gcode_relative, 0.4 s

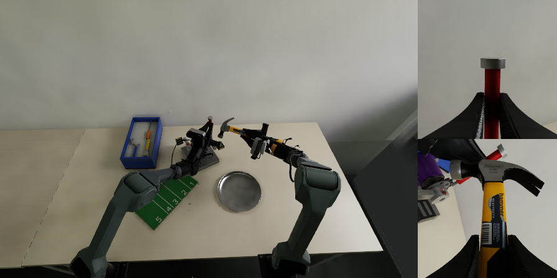R 482 -232 218, 69 71 -15, 49 -30 82, 25. L 536 -82 219, 89 -41 17, -42 -91 1, 13. Camera -111 -55 895, 64 -2 -77, -4 -100 0

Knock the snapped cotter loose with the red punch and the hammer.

T1 G91 G1 X0.1 Y-0.2 Z0.3 A0.0 B0.0 C0.0 S0.0
T2 G91 G1 X-0.1 Y0.2 Z-11.2 A0.1 B-0.3 C-0.2 S0.0
